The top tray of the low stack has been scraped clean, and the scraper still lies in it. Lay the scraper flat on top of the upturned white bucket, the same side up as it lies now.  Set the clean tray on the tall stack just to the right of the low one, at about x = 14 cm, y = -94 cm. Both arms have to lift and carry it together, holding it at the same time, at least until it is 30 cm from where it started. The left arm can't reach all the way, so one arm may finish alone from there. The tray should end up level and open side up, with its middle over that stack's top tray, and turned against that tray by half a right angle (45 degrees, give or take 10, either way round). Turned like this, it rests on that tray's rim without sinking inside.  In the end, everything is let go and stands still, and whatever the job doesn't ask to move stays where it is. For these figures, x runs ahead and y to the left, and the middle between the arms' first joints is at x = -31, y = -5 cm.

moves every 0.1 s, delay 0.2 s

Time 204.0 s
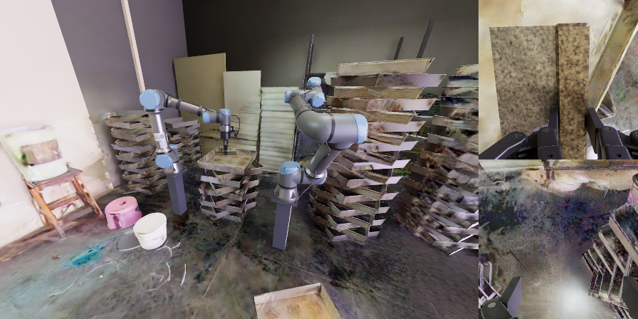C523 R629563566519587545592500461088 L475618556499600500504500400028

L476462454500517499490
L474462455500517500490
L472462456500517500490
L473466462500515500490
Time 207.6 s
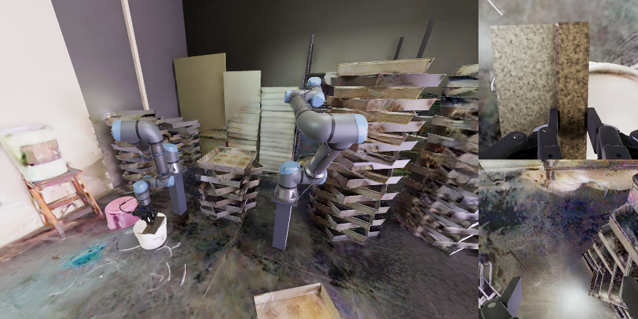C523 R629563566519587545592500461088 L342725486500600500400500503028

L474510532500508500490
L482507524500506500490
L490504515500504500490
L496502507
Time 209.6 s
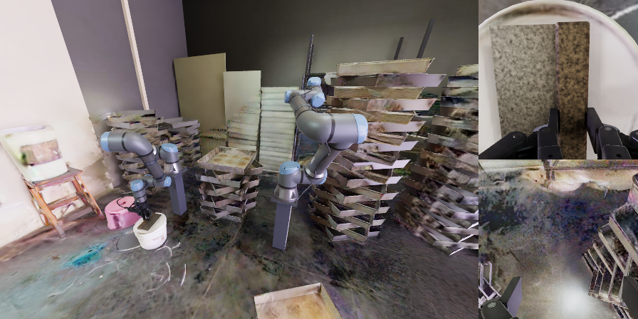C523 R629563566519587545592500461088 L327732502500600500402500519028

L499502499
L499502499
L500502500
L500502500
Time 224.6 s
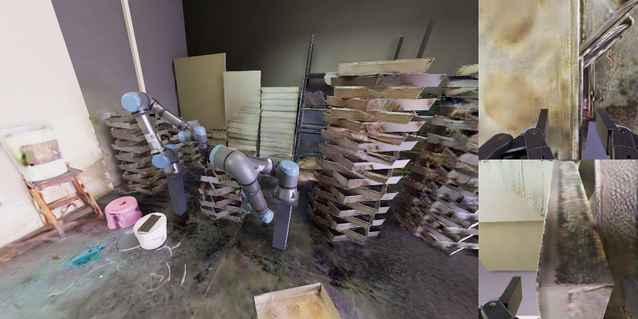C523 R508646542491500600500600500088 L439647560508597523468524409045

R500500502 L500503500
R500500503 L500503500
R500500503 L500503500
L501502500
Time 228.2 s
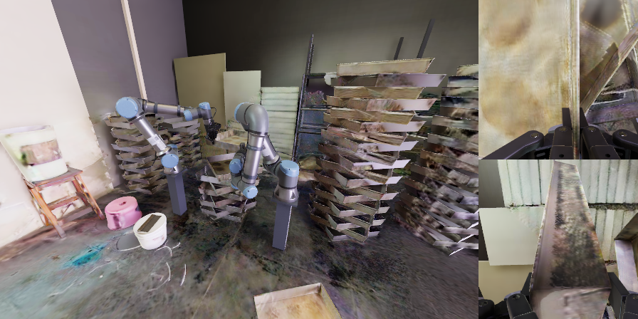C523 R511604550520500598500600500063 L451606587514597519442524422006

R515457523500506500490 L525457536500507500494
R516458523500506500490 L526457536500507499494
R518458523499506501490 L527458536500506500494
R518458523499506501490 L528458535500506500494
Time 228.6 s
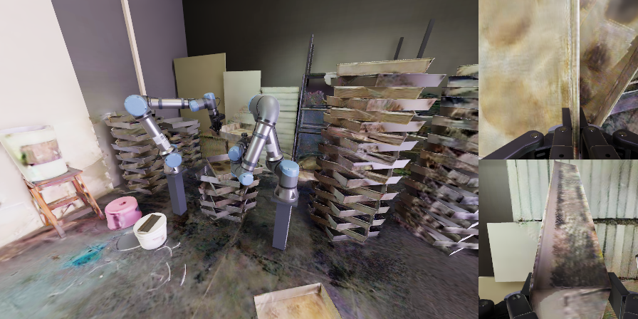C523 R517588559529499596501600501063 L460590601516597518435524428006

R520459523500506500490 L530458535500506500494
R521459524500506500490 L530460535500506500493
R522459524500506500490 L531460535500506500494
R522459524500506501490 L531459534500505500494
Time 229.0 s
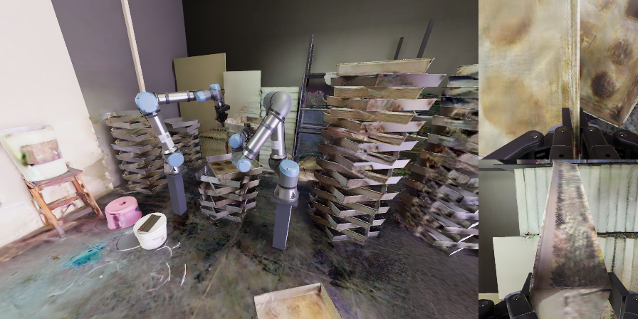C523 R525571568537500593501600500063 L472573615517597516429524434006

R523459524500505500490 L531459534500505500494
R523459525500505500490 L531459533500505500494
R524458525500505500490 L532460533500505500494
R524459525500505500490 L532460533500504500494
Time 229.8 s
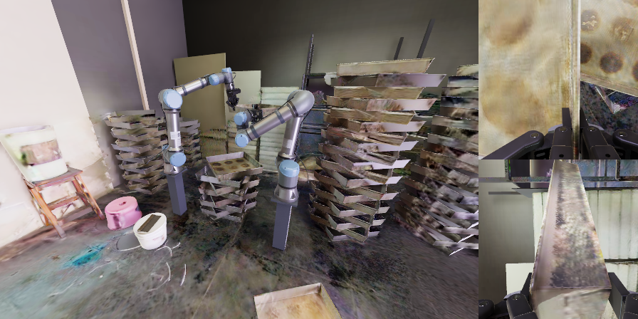C523 R541543585548500588500600500063 L494545638519597514422524443007

R506492505 L506493506
R503496502 L503497503
hold
hold
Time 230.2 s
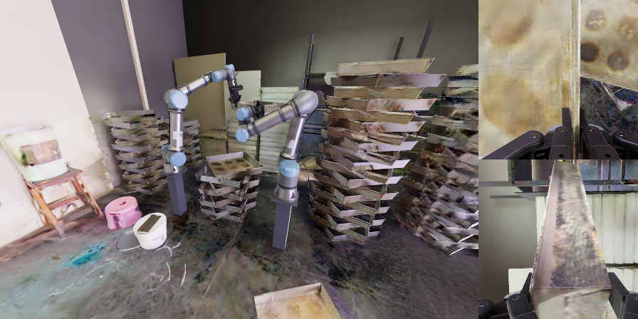C523 R543539588549500587500600500063 L497541641519597514421524443006

L500499500500501500540
L500499500500501500540
L500498500500501500540
L499497499500500500540
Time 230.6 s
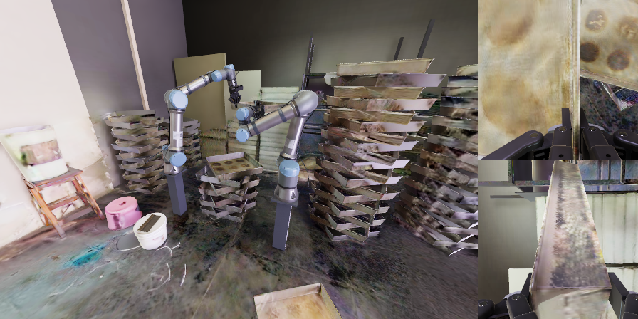C523 R543539588549500587500600500064 L497541641519597514421524443013

L497487498500500500540
L496479497500500500540
L493465495500500500530
L492458494500500500518
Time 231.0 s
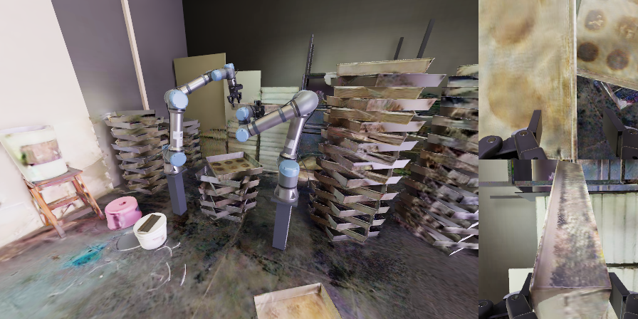C523 R544539588549500587500600500064 L496537641519597514421524444069

L481455489500500500505
L473459486
L461462481
L456461479
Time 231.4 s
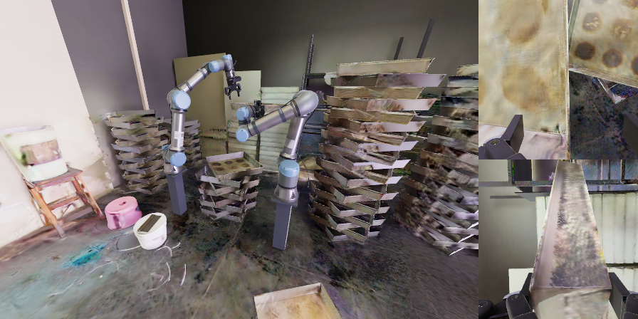C523 R544539588549500587500600500064 L490522637519597514421524443087

L455465479
L459468481
L476481488
L490491495
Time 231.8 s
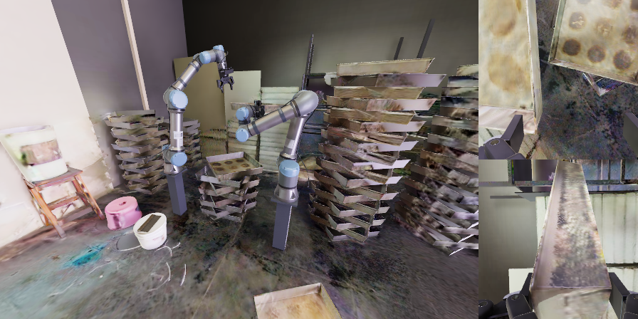C523 R544539588549500587500600500064 L474509630519597514421524443087

hold
hold
hold
hold
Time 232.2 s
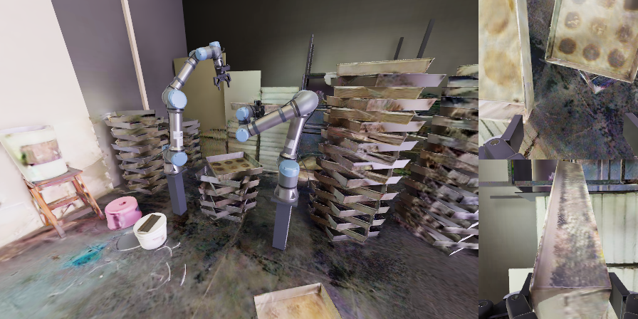C523 R544539588549500587500600500064 L472506629519597514421524444087

R501497502
R502494503
R504487508
R506482510
R511473516
R514467518
R520457523
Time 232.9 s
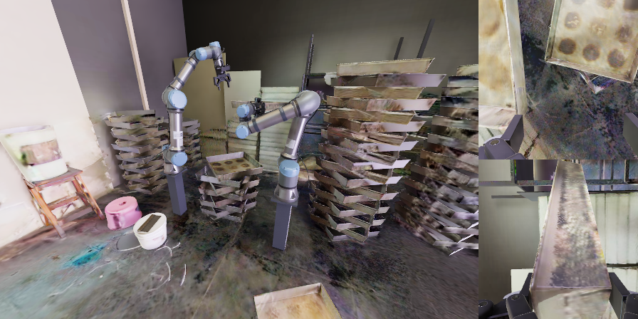C523 R545532591549500587500600500064 L472507629519597514421524444087

R523452525500499500490
R528448526
R528449525
R531448523
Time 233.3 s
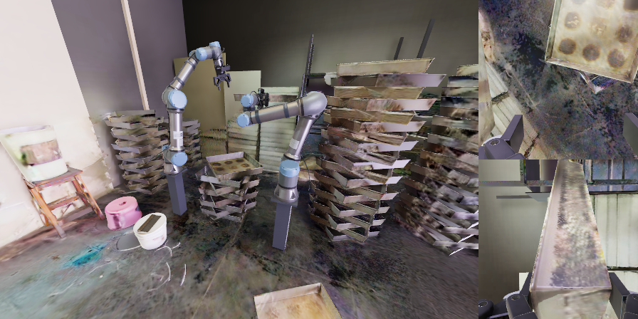C523 R552518599548500588500600500064 L472506629519597514421524444087

R532449522
R535449519
R536450518
R539450514
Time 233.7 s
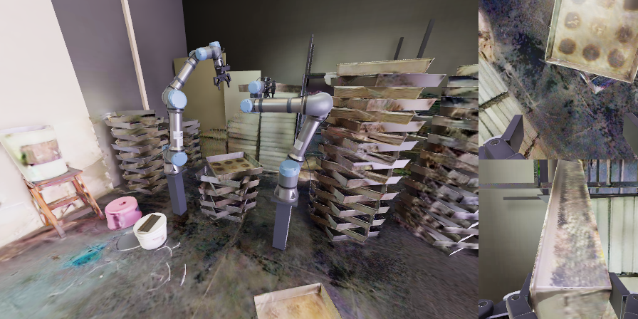C523 R563499607548500588500600500064 L472506629519597514421524444087

R540451512
R542451508
R542451507
R543452503
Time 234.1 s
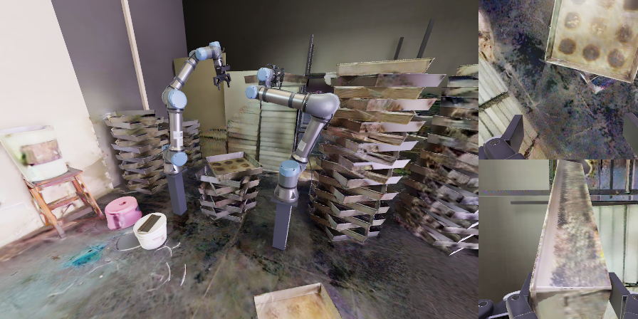C523 R579478613548500588500600500064 L472506629519597514421524444087

R544453501
R544454497
R545454495
R544455491
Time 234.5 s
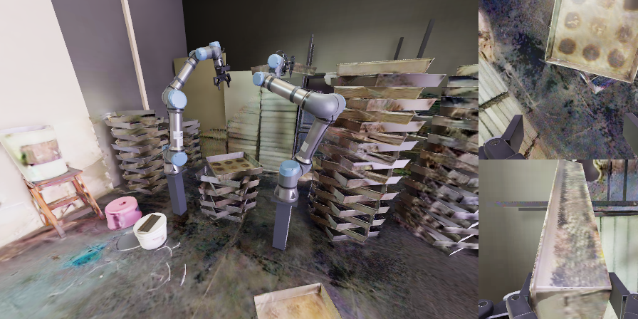C523 R595460613548500588500600500064 L472506629519597514421524444087

R544456487
R543457482
R543457479
R542458475500501500490
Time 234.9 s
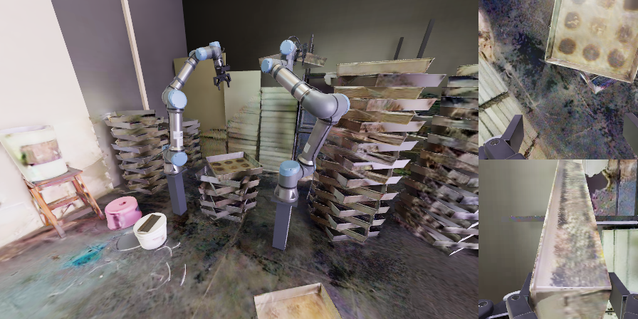C523 R611444608548500588500600500064 L472506629519597514421524444087

R541459473
R537464473500502500490
R533468475
R527474479
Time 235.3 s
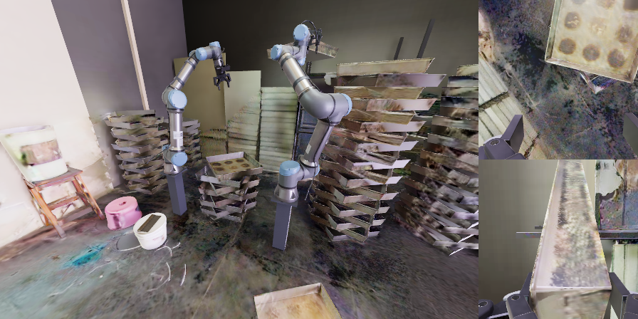C523 R627429599549500587500600499064 L472506629519597514421524444087

R523478482501501500490
R518484486
R516486488
R514490489
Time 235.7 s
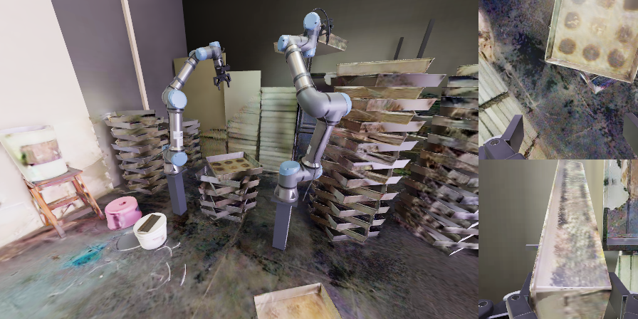C523 R635420591550500586500600500064 L472506629519597514421524444087

R513493489
R512495489
R512495489
R512494489500501500490
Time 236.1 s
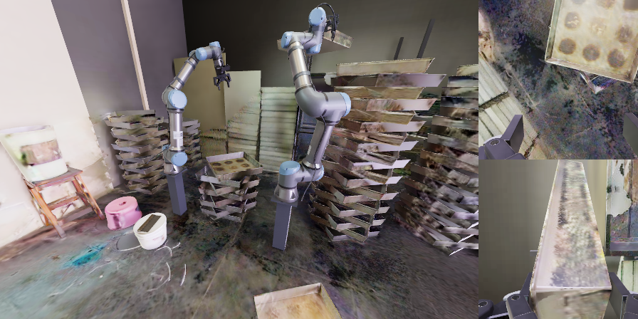C523 R640418588550500587500600500064 L472506629519597514421524444087

R512495490
R512495490
R510496491
R509498490
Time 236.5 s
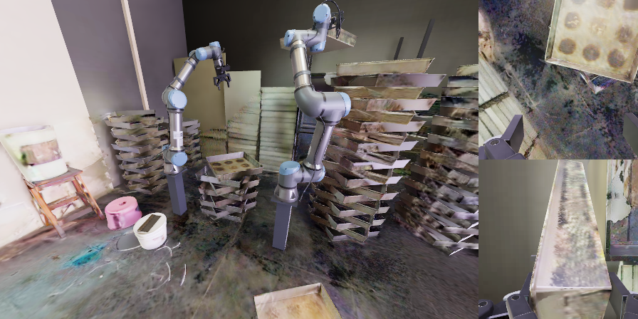C523 R644416584551501586500600499064 L472506629519597514421524444087

R510499489
R511499487501501500490
R510499486
R510499486
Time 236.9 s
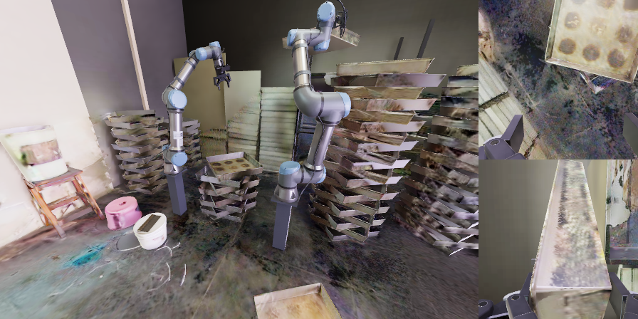C523 R647416580551501586500600499064 L472506629519597514421524444087

R511499486
R511498486
R509498488
R508499487
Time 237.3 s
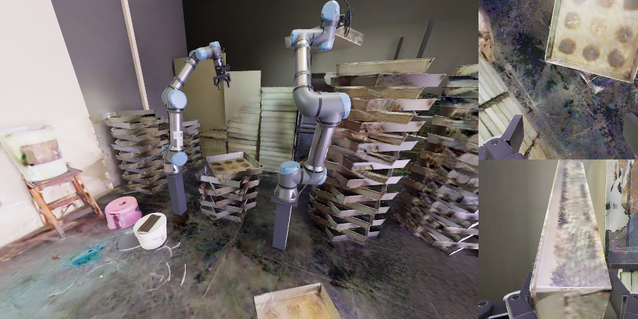C523 R651416576551501586500600499064 L472506629519597514421524444087

R507501487501501500490
R508501485
R508501485
R508500484
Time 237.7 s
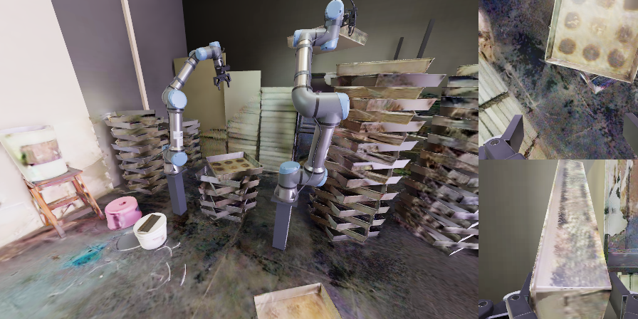C523 R654417571552501585500600499064 L472506629519597514421524444087

R508501485501501499490
R508501485
R507501487
R507501486
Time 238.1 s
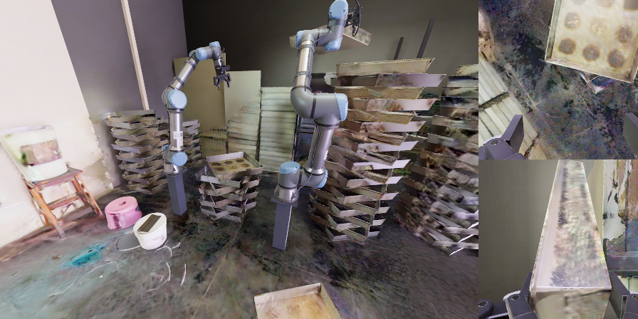C523 R657418566553500585500600500064 L472506629519597514421524444087

R506501486501501499490
R507502485
R507502485501502499490
R508502485
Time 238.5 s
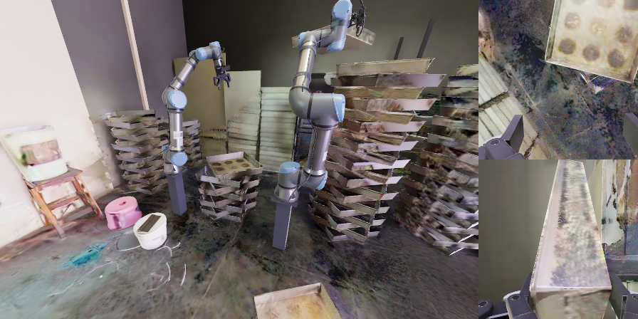C523 R660419561554500584501600500064 L472506629519597514421524444087

R507502484
R507502485501501499490
R506502487
R506502487501502499490
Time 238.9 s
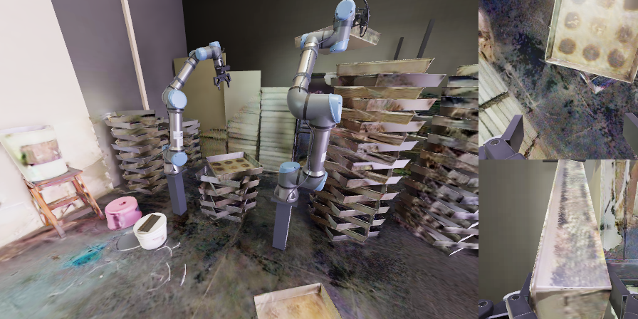C523 R663421555555500584501600500064 L472506629519597514421524444087

R506502486
R506503484501502500490
R507503485501502499490
R507503485501503499490
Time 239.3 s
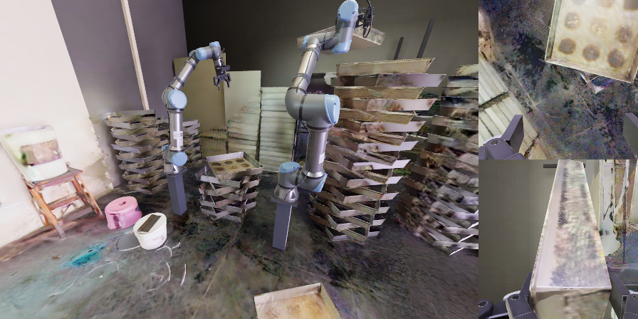C523 R665422551556499583501600500064 L472506629519597514421524444087

R507502485501503499490
R506502485
R505502487
R505503487501502499490
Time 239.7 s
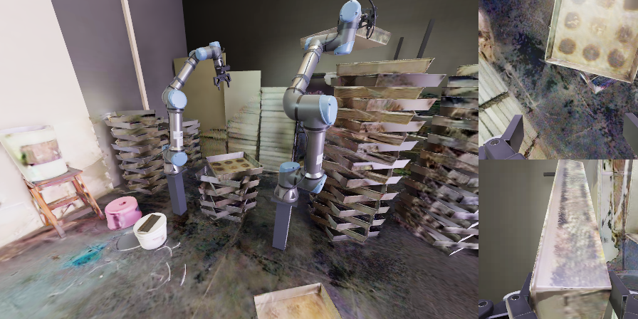C523 R667424546559499581501600501064 L472506629519597514421524444087

R506504488
R507504485501503499490
R506503484501503499490
R506505486501503499490
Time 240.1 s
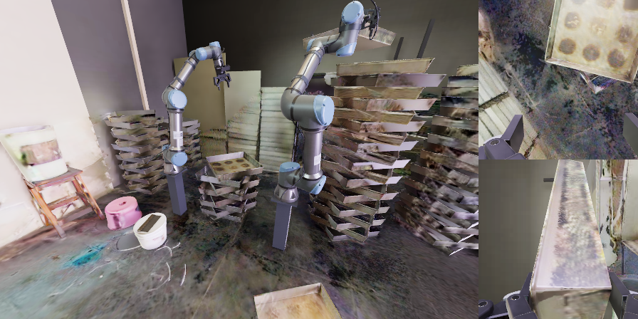C523 R670426541561498579502600501064 L472506629519597514421524444087

R505504485501503499490
R506504485
R505503487501502499490
R505503487501502499490
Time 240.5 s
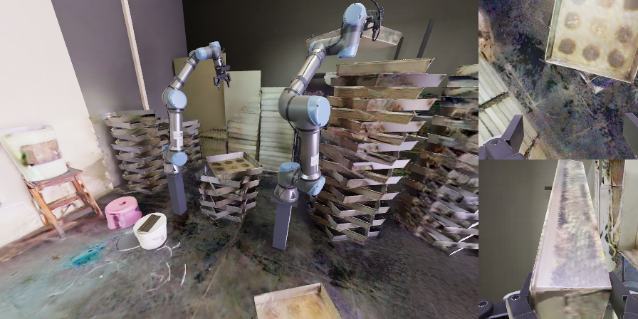C523 R672428536564497577502600502064 L472506629519597514421524444087

R504505487501503499490
R504505484501503499490
R504506485501503499490
R505506485500503499490
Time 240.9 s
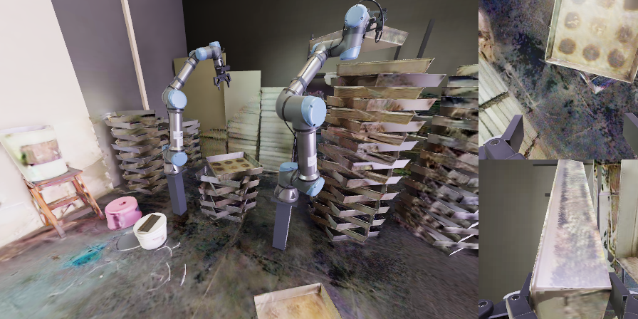C523 R674430532566497575503600502064 L472506629519597514421524444087

R504506486500503499490
R504505485501503499490
R503504488
R504505487501503500490
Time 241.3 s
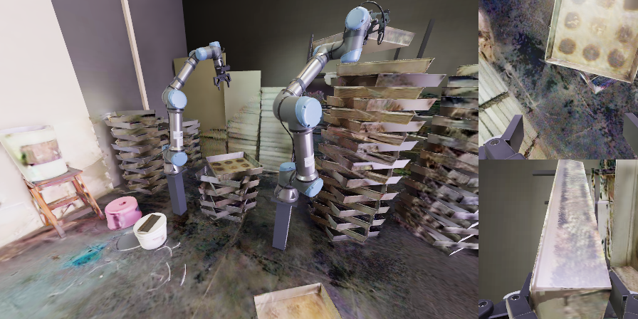C523 R675433526569496573503600502064 L472506629519597514421524444087

R503506488
R504507486500504499490
R503507486501503499490
R504507486501504499490
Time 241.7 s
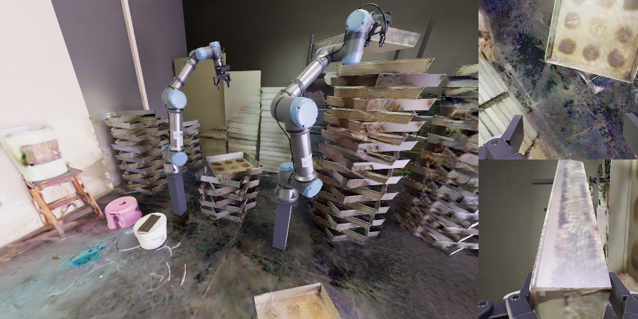C523 R677436521571496571503600503064 L472506629519597514421524444087

R504507485501503499490
R504507486500503499490
R503506487500503499490
R503506488500503499490
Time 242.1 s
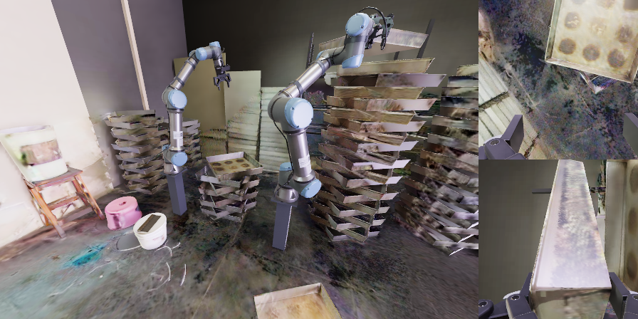C523 R679439516574495567503600503064 L472506629519597514421524444087

R503506488500503499490
R503508487500503499490
R503508487501503499490
R503508486501504499490
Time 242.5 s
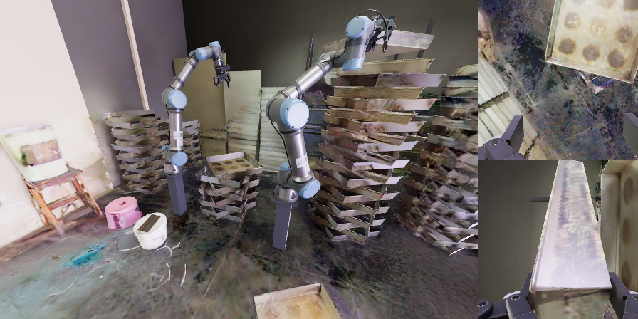C523 R680442512576496565503600503064 L472506629519597514421524444087

R503508486501504500490
R503508487500504500490
R503507488
R502507491500502499490
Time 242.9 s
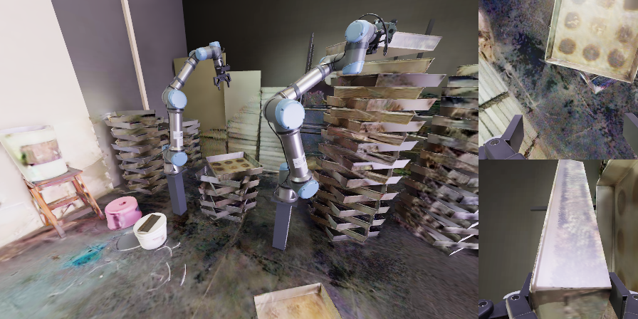C523 R681445507579495561503600503064 L472506629519597514421524444087

R501507492500502499490
R502508493
R501506493500502499490
R501505494
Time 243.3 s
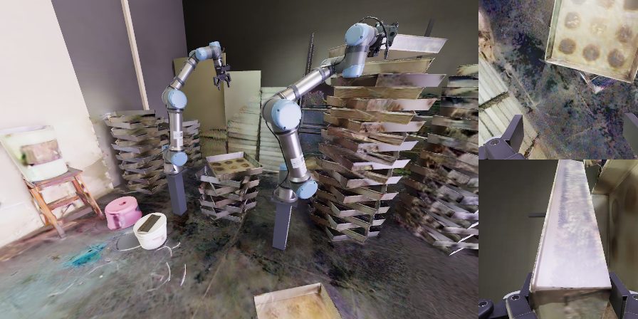C523 R682449504581495559503600503064 L472506629519597514421524444087

R501505495500502499490
R500504495
R500504495500502500490
R500503496
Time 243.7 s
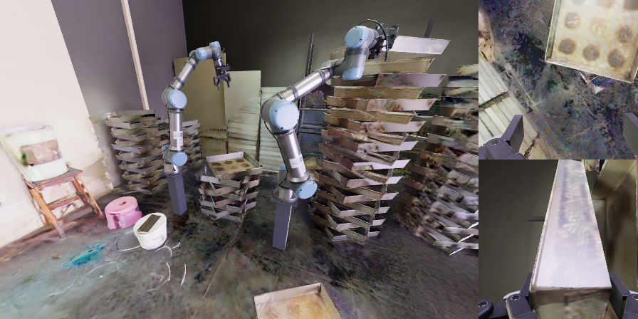C523 R683451502582495557504600503064 L472506629519597514421524444087

R500502496
R501503497
R500502497501501499490
R501503497
